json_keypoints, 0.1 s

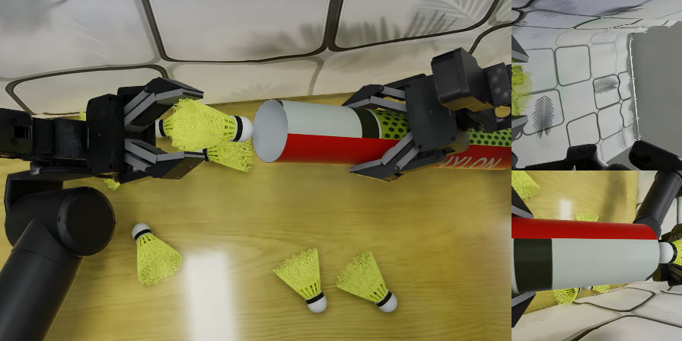R 390 -115 180, 3 84 -54, 100 2 8, 66. L 375 67 311, -21 -76 62, -97 8 -23, 52. Camera 152 27 844, 31 -4 -95, -11 -99 0
{"right": {"points": [386.8, -216.5, 244.5, 347.3, -116.1, 176.7, 432.8, -114.5, 183.6]}, "left": {"points": [400.6, 157.9, 236.3, 340.3, 70.2, 302.4, 410.4, 64.4, 319.1]}}

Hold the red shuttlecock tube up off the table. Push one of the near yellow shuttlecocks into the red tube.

{"right": {"points": [386.8, -216.5, 244.5, 367.7, -115.7, 178.3, 412.2, -114.8, 181.9]}, "left": {"points": [401.5, 145.7, 229.7, 342.9, 57.5, 295.9, 409.8, 52.0, 311.8]}}
